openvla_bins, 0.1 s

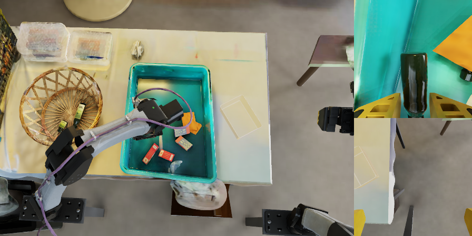R 441 -3 844, 0 -15 99, 100 3 1, 93. L -124 41 1095, -29 12 95, 94 -15 31, 23. Camera 1116, 0 -30 -95

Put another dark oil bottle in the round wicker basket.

128 128 128 128 128 128 255 119 122 122 128 130 133 54
